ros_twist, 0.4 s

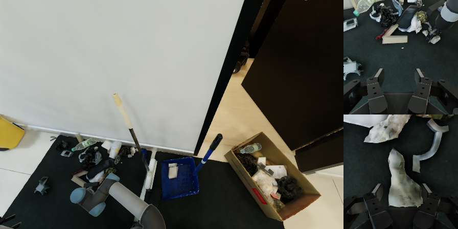R 160 624 25, 1 6 -100, 31 -95 -6, 66. L -17 890 296, 52 -19 -83, -35 -94 0, 55. Camera 214 42 1198, 54 12 -83, 18 -98 -3

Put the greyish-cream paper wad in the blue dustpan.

right_twist: {linear: {x: 0.000, y: 0.001, z: -0.001}, angular: {x: 0.00, y: 0.00, z: 0.00}}
right_gripper: {position: 0.026}
left_twist: {linear: {x: 0.000, y: 0.000, z: 0.000}, angular: {x: 0.00, y: 0.00, z: 0.00}}
left_gripper: {position: 0.055}
